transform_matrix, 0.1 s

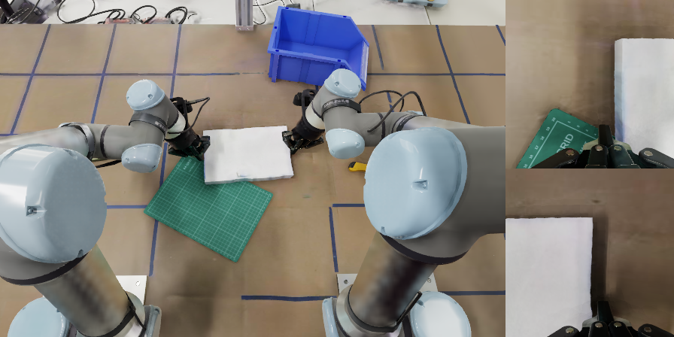R 484 -153 20, -2 25 -97, 8 -96 -25, 0. L 465 129 20, 2 -26 -97, 7 -96 26, 0. Camera -8 -13 916, 43 -2 -90, -1 -100 1
right matrix: 0.997 0.076 -0.020 0.484 0.078 -0.964 0.253 -0.153 0.000 -0.254 -0.967 0.020; gripper: 0.000
left matrix: 0.997 0.072 0.016 0.465 0.074 -0.962 -0.261 0.129 -0.004 0.262 -0.965 0.020; gripper: 0.000

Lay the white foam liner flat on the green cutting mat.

right matrix: 0.997 0.074 -0.019 0.484 0.076 -0.964 0.253 -0.143 0.001 -0.254 -0.967 0.020
left matrix: 0.997 0.071 0.017 0.467 0.073 -0.963 -0.260 0.119 -0.002 0.261 -0.965 0.020
